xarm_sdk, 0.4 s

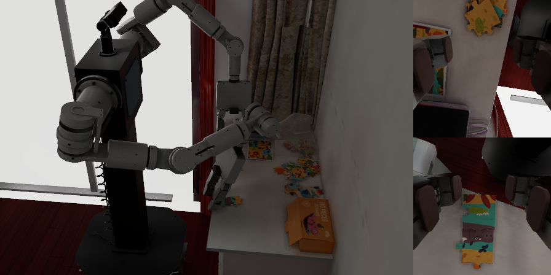R 409 -174 18, -35 -8 -93, -29 96 2, 75. L 479 172 83, 3 -22 -97, -99 -13 0, 101. Camera 539 -1560 1284, -9 82 -56, 99 10 0
right.set_servo_cartesian([409.0, -174.3, 17.6, 178.8, -20.8, -163.0])
right.set_gripper_position(630)
left.set_servo_cartesian([478.8, 172.2, 83.1, 179.8, -13.0, -82.4])
left.set_gripper_position(841)

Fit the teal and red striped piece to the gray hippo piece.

right.set_servo_cartesian([410.8, -178.8, 27.6, 179.5, -20.8, -163.4])
right.set_gripper_position(849)
left.set_servo_cartesian([478.7, 172.1, 82.9, 179.8, -13.0, -82.4])
left.set_gripper_position(838)
